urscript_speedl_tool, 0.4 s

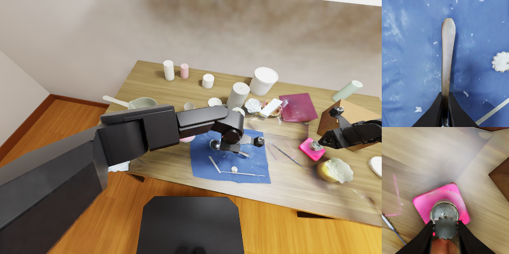R 540 507 238, -5 98 20, 97 0 23, 29. L 169 542 222, 17 98 -4, -28 1 -96, 7. Base. Camera 579, 2 86 51, 100 -2 0

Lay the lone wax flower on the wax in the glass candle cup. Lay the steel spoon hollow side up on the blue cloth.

speedl(in_tool([0.001, -0.007, 0.011, 0.01, 0.00, -0.01]), a=5) # right
rq_move(207) # right
speedl(in_tool([0.010, 0.000, -0.001, 0.00, 0.03, 0.00]), a=5) # left
rq_move(255) # left
set_base([0.000, 0.000, 0.000])
